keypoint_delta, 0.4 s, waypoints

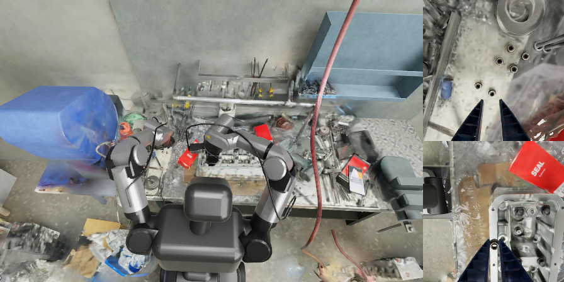R 3 1004 516, -13 99 0, 1 0 100, 12. L -259 1149 674, -8 97 25, 94 -1 33, 20. Camera 1207, 0 85 53, 100 -1 0

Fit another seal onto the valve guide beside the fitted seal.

R648495554503501513503501490 L500500500504500502495500499
